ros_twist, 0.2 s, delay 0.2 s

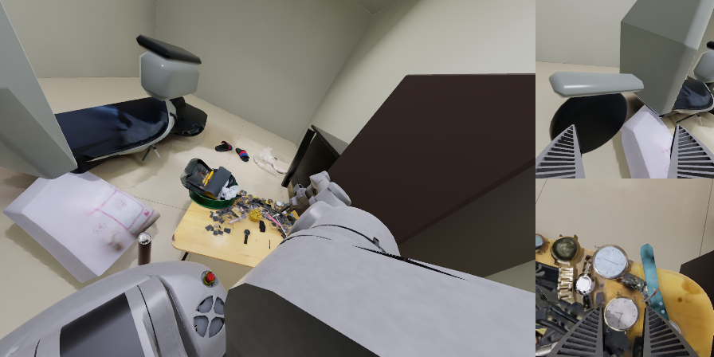R 213 -841 22, 22 -14 -96, -49 -87 1, 49. L 347 259 234, 94 -3 -34, 9 -94 32, 119. Base. Head -52 45. Camera 38 -29 653, 39 -77 -51, -66 -62 43

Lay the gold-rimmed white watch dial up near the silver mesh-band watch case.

right_twist: {linear: {x: 0.002, y: 0.001, z: 0.003}, angular: {x: 0.00, y: 0.00, z: 0.00}}
right_gripper: {position: 0.050}
left_twist: {linear: {x: 0.000, y: 0.000, z: 0.000}, angular: {x: 0.00, y: 0.00, z: 0.00}}
left_gripper: {position: 0.119}
cmd_vel: {linear: {x: 0.000, y: 0.000}, angular: {z: 0.00}}
head: {pan: 0.00, tilt: 0.00}
